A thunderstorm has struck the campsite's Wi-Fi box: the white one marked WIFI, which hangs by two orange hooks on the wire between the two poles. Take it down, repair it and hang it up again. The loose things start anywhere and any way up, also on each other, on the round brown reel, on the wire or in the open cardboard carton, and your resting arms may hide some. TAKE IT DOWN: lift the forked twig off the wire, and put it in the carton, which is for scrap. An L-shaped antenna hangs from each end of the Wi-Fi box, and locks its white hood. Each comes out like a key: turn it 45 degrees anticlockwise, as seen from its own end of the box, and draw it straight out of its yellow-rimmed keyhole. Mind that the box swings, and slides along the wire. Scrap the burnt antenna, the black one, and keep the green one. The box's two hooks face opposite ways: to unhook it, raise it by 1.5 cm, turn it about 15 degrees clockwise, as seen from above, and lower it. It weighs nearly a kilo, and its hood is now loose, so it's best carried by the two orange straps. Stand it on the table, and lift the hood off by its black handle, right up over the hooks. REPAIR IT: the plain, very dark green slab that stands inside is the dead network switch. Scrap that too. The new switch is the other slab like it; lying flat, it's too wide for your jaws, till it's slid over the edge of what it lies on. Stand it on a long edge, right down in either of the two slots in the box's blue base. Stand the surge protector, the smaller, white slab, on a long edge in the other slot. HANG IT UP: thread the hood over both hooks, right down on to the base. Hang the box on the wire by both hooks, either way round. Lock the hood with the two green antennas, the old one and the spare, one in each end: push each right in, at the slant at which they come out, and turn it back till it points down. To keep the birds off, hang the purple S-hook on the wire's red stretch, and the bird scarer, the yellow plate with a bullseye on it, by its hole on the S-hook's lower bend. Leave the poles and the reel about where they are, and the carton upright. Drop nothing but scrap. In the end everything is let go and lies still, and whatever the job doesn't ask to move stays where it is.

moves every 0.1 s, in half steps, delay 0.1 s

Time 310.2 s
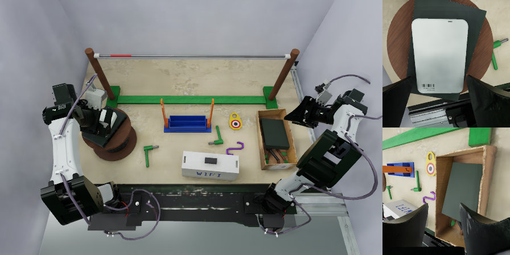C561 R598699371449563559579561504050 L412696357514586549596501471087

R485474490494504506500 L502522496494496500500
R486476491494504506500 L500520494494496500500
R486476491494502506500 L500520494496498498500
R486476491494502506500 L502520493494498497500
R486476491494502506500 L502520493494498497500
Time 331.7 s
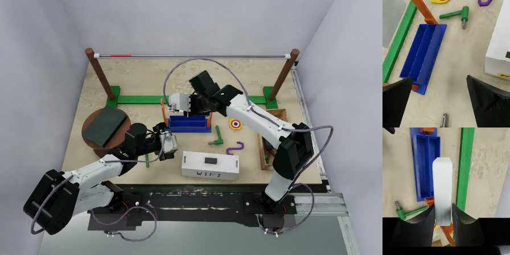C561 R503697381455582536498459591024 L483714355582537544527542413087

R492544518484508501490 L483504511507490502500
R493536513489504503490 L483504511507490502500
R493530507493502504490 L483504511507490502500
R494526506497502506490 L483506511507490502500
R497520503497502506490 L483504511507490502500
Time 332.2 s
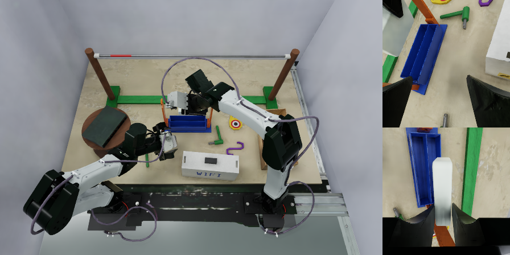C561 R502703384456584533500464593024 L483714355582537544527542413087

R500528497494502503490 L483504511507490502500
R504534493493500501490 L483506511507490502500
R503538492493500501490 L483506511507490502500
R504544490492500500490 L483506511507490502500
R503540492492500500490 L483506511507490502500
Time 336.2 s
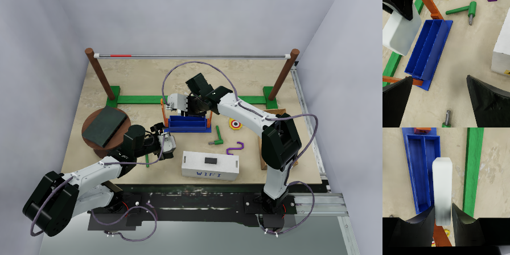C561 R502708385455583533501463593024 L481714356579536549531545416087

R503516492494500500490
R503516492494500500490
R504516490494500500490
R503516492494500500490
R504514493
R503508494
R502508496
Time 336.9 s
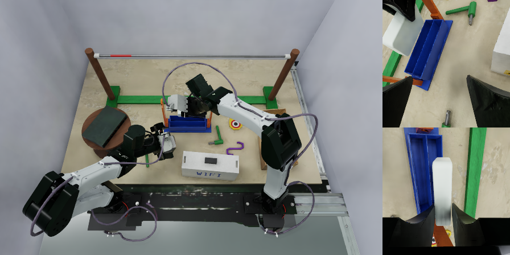C561 R502709385455583532501464593024 L481714356579536549531545416087

R502510496
R502512496
R500520494
R500528494
R502534490
R500534489496500498490
R502528482
R502520479
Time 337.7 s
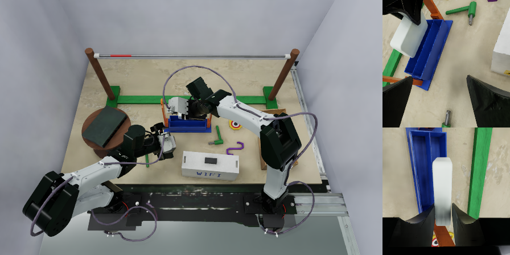C561 R502714384456584532501465594024 L481714356579536549531545416087

R503514480
R502504479
R501496477
R504494472
R504494469
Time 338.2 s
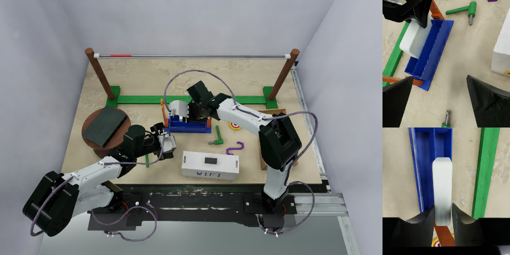C561 R503717383456584532501465594024 L481714356579536549531545416087

R504496469
R502496470
R502496473
R503496475
R503496475
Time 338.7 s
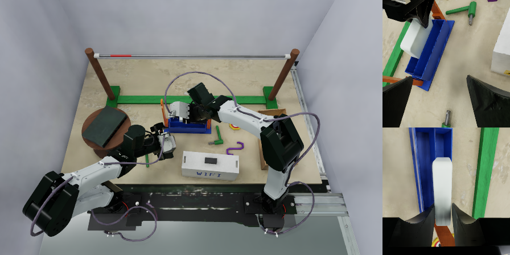C561 R503717382456583533502464593024 L481714356579536549531545416087

R503496475
R503496475
R503496475
R503496477
R503496483
R504498490
R504498496
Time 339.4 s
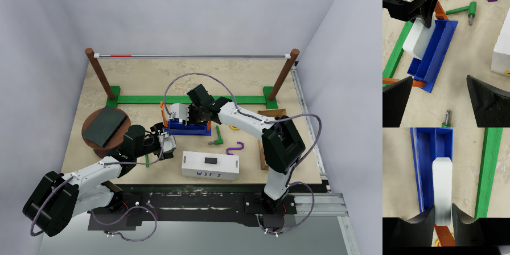C561 R503716379456584532501465594024 L481714356579536549531545416087

R506500497
R504500499
R504500499
R504498499
R504498499
R504498499
R504498499
R504498499
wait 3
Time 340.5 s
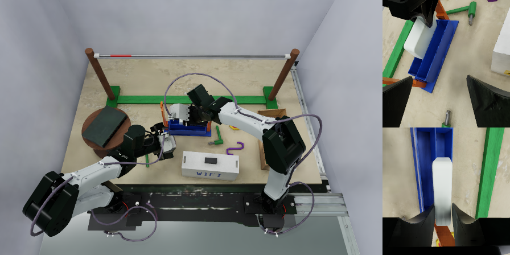C561 R503716378456584531501466594024 L481714356579536549531545416087

hold
hold
R498500504497500500490
R500500506494500500490
R500502511484500501490
R495502518477498499490
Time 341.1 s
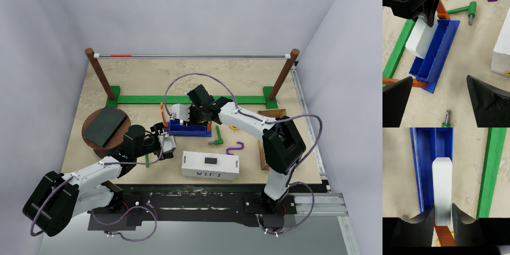C561 R504716377457585529501468595024 L481714356579536549531545416087

R491504528470498501490
R494516531466498499490
R498524527462498498490
R499530523459496498490
R500538520462496495490
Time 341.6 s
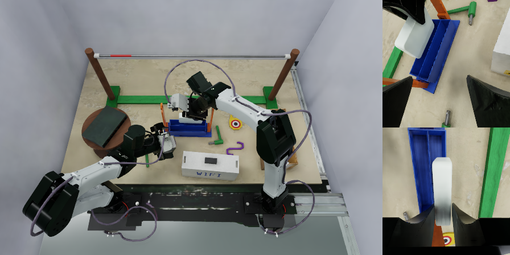C561 R503714382456589514502486599024 L481714356579536549531545416087

R500546514466496494490
R501548507473496492490
R501554504480494491490
R500560503483496491490
R500564506485496493490
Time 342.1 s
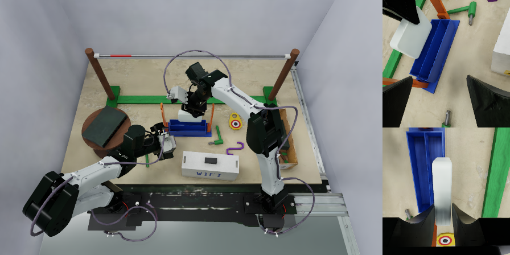C561 R502714385457590504501497600024 L481714356579536549531545416087

R500564506486496491490
R500568506487496493490
R500570506487496493490
R500570506489496494490
R500570506489496494490
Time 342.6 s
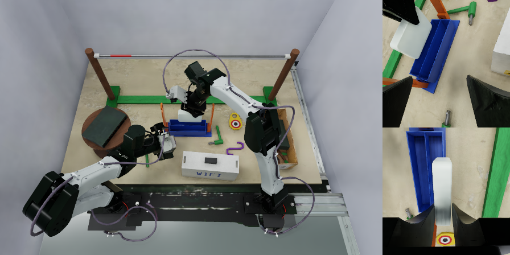C561 R502714385458591502501498600024 L481714356579536549531545416087

R500570506489496494490
R500570506489496494490
R500570506489496494490
R500570506489496494490
R500570506489496494490
R500570506489496494490
R501564504489498494490
R501558504490498496490
R500542503490498496490
R500526503493498496490
R500506500494498497490
R500488500496500498490
R500470497503500500490
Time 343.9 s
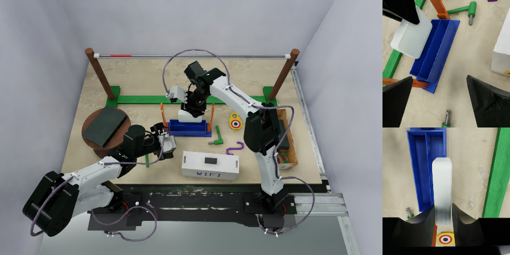C561 R503713384459591500501500600024 L481714356579536549531545416087

R497456500513500505490
R496450490527502505490
R496436479539502507490
R492440480548502507490
R483446494554504510490
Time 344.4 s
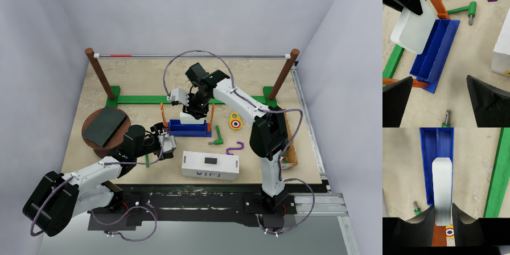C561 R504706377459591508499491600024 L481714356579536549531545416087

R483480517545506510490
R485508531534508506490
R486516538524508505490
R485516539518508505490
R485510534515506505490
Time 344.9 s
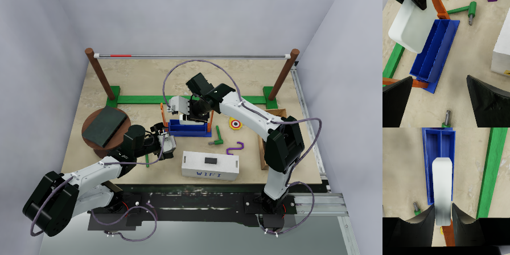C561 R504706375457588521500477597024 L481714356579536549531545416087

R484510529514504506490
R487514527513504505490
R487512524511504503490
R487508524510504504490
R487508524510504504490
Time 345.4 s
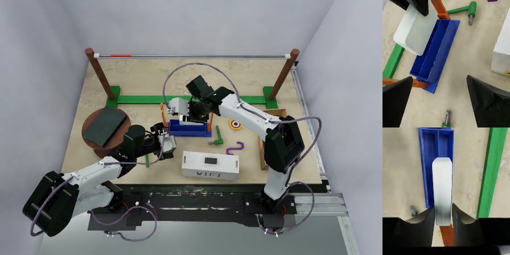C561 R504709376457587523500475597024 L481714356579536549531545416087

R488508522510504504490
R490508521508504503490
R490502521508504503490
R488500522510504504490
R488500522508504503490
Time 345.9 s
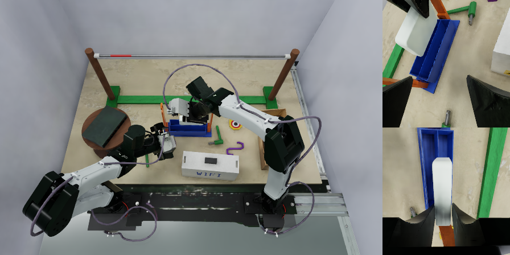C561 R503710376457587523501475597024 L481714356579536549531545416087

R488500522508504503490
R490500521508504503490
R490500521508504503490
R490500521508504503490
R490500521508504503490
R490500521508504503490
R490500518508502503490
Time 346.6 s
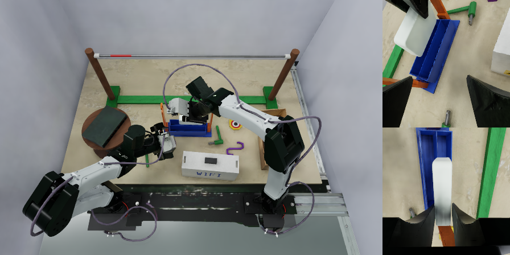C561 R503709377456586525501473596024 L481714356579536549531545416087

R493502513
R496506507
R498508504
R499508501
R500508500
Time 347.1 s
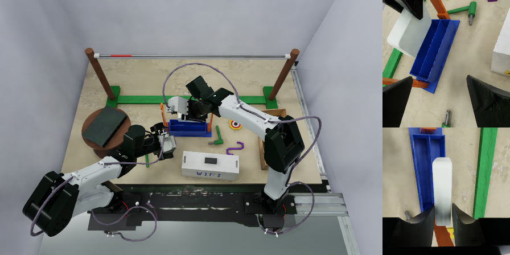C561 R502709378455585527503471596024 L481714356579536549531545416087

R500508500
R500508500
R500508500
R500508500
R500508500
R500508500
R500508500
R500506500
R500506500
R500506500
R500508500
R499510499503500497490
R497518500506500497490
R496524498509500497490
R496524498508500500490
R497520500508500500490
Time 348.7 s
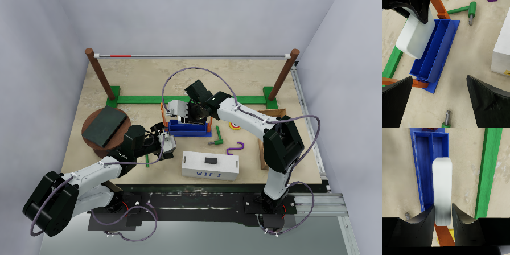C561 R502714377457586528501469595024 L481714356579536549531545416087

R499508496508500503490
R499500490506500503490
R500494486
R500488483
R502488479
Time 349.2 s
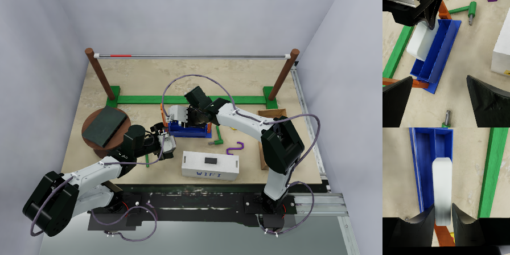C561 R502717376457585531502466594024 L481714356579536549531545416087

R505490476
R505490479
R505492479
R505492482
R503494483
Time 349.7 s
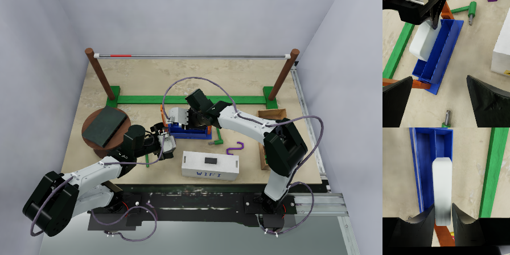C561 R503717375457584532502465594024 L481714356579536549531545416087

R505492485
R503492486
R503492486
R503492486
R503492486
R503492486
R503492489
R503496492
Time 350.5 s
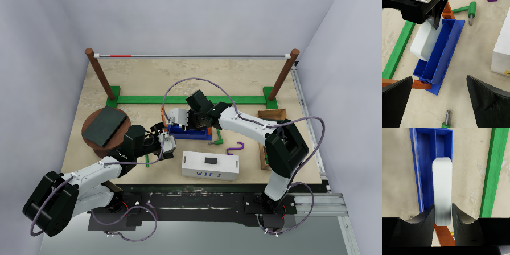C561 R503716373456584533502465594024 L481714356579536549531545416087

R503498494
R502502496
R502502496
R502502496
R502502496
R502502496
R502502496
R502502496
R502502496
R502502496
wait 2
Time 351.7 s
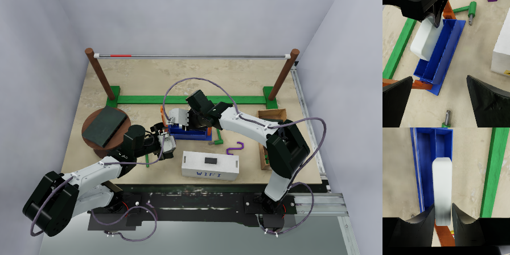C561 R503716373457584532502465594024 L481714356579536549531545416087

hold
R499500501497500500490
R500500503493498501490
R498502510484498501490
R497502517479498501490
R494502528472498499490
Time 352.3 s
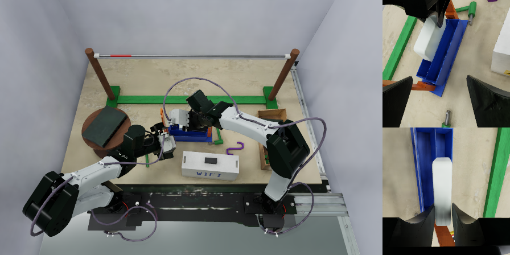C561 R503715371456586526501471596024 L481714356579536549531545416087

R495512535468498498490
R496518534465498498490
R499522531463496496490
R501530527466496494490
R502534526473496492490
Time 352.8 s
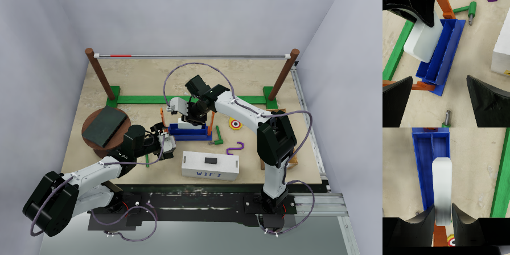C561 R502715376456589507502493600024 L481714356579536549531545416087

R504532521482496492490
R504528518490496493490
R500522520494496494490
R497524520496496496490
R497524520
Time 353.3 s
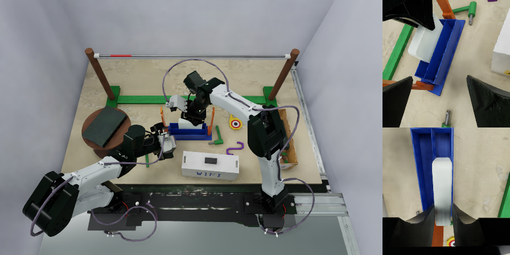C561 R502719377459591499501502600024 L481714356579536549531545416087

R495526518
R497522520
R497518520
R495516521
R497514520
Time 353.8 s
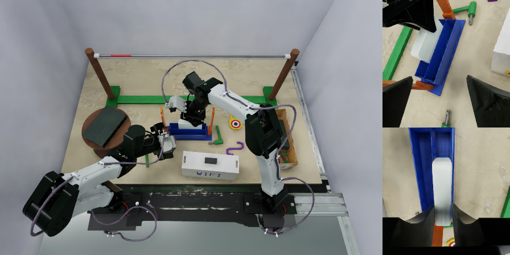C561 R502721377461592497501503600024 L481714356579536549531545416087

R495514521
R495514521
R495514521
R497514520
R495514521
R498512518
R498508518
R498504518
R497504517
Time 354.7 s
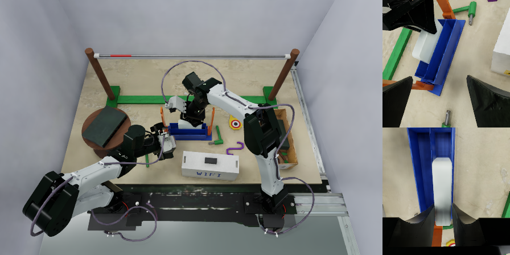C561 R502722378461592497500504600024 L481714356579536549531545416087

R497504517
R498504518
R498504518
R498506518
R500506517
R500506517
R500506517
R500506517
R498506518
R498506516
R498504516
R500502511
R498502513
R498502513
R498502516
R498502518
R501500527
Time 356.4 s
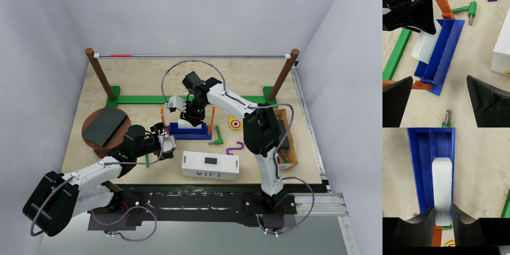C561 R501722378460592496500504600024 L481714356579536549531545416087

R502500534
R502500540
R503502538
R505502531
R505502526499498499490
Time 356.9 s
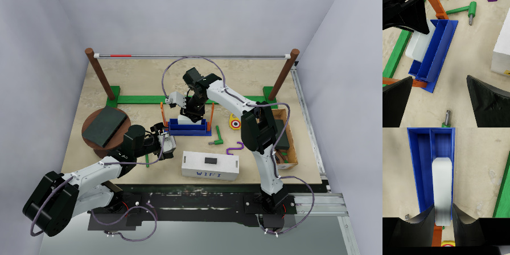C561 R501722384460592497500503600024 L481714356579536549531545416087

R505502523
R504502524
R505502517
R505502514
R504502513
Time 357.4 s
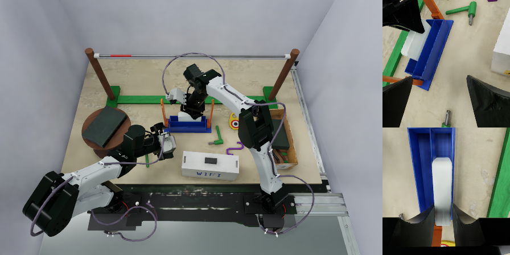C561 R502722387460592496500504600024 L481714356579536549531545416087

R503502511
R504502510
R504504507
R504504507
R504504507
R504504507
R504502507
R504504507
R503502506
R503504506
R503502506
R501504507
R503502506
R503502506
R503502506
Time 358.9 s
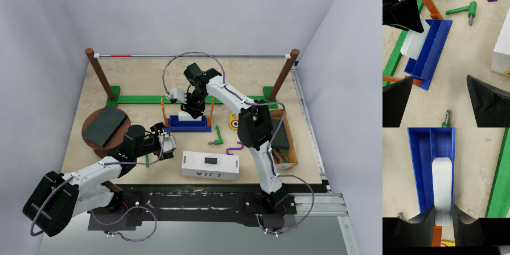C561 R502722388460592496499504600024 L481714356579536549531545416087

R503502506
R503502506
R500502506
R501502504
R501502504
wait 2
R500502503501502499517 L496496501499496499500
R500502503501502499517 L489494503496492498500
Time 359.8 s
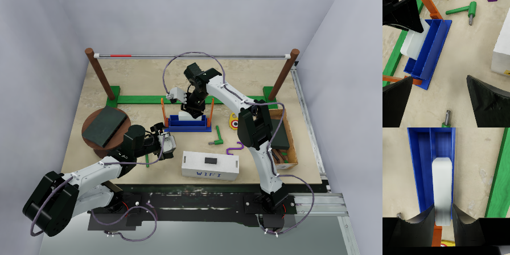C561 R502722388460592496499504600024 L481714356579536549531545416087

R501494501501502499517 L474484505492480497500
R500488500 L460480508485470495500
R499468493 L446474510478458494493
R502452484499500499500 L437472513473452492493
R502432470496502498500 L436470514469448491491
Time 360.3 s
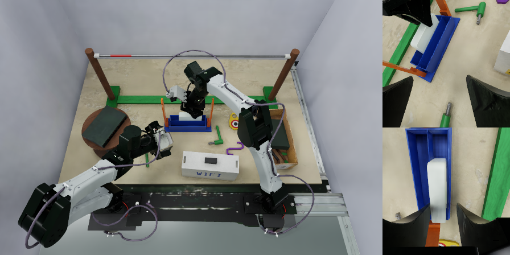C561 R501719390459591498499502600040 L475710357573536558544540420081

R502420459493502498500 L433472514469446491500
R497410448490508504507 L435478510468448492494
R489400442486514511507 L436480508468448492500
R486414442486514511505 L448486506472458494500
R470404437483520519508 L446482507473458492500
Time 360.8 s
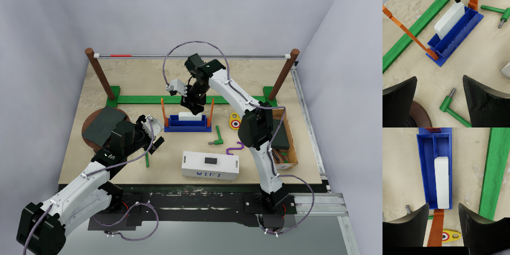C561 R501708387457590497504505600047 L465704359557542571567526431074

R461398433480528528508 L442480506473456492500
R467414440481524524506 L455480505480464494500
R462424440481526529500 L452474505480462494493
R458440441479530533500 L448474503479458492493
R451458437475534538500 L436468506475450491492
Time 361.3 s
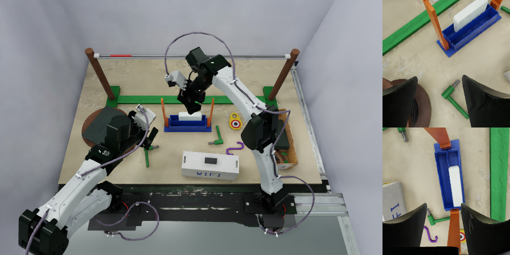C561 R497697381446584497517515597054 L456700360542549576581516444068

R442464439476536542500 L433464508473446489500
R433464447479538545500 L431470505471446489494
R430462453482538548500 L431476503469446491500
R429460457482540548500 L431478500469446491494
R430460459482540550500 L432478498469446491500
